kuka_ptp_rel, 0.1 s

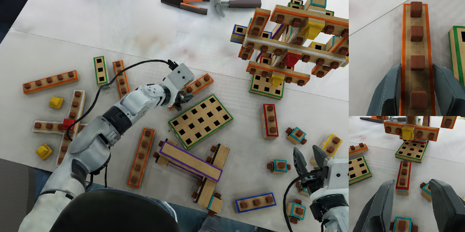R joints -33 -107 83 -15 96 -44 11, 296 -278 142, 90 29 -32, 30 -95 -1, 39. L joints -68 20 -45 47 -42 35 -15, 438 13 21, 57 -49 -65, -65 -76 1, 31. Camera 90 -33 687, 37 9 -92, 24 -97 0

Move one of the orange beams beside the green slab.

R: GRIP(39.1)
L: PTP_REL {A1 0.02, A2 -0.01, A3 0.07, A4 -0.01, A5 0.06, A6 0.02, A7 -0.01}
L: GRIP(0.0)
